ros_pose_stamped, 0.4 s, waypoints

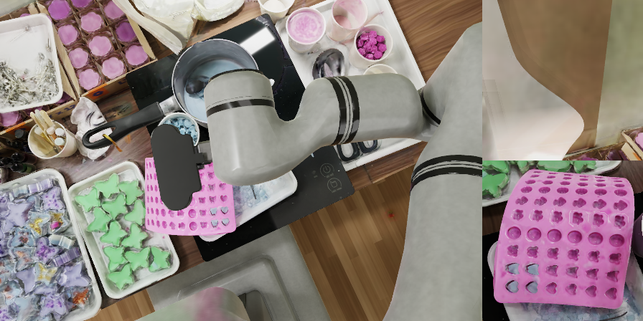R 217 -192 128, -1 0 -100, 96 -26 -1, 21. L 531 322 150, 80 -23 -56, -28 -96 -1, 66. Camera 164 -171 771, 8 -2 -100, -42 -91 -1
right_pose: {position: {x: 0.2169, y: -0.1918, z: 0.1281}, orientation: {x: -0.795, y: -0.607, z: 0.001, w: 0.003}}
right_gripper: {position: 0.0212}
left_pose: {position: {x: 0.5315, y: 0.3219, z: 0.1503}, orientation: {x: 0.874, y: -0.129, z: 0.464, w: 0.060}}
left_gripper: {position: 0.0656}

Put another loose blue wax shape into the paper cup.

right_pose: {position: {x: 0.2037, y: -0.2081, z: 0.0988}, orientation: {x: -0.796, y: -0.606, z: 0.001, w: 0.003}}
right_gripper: {position: 0.0215}
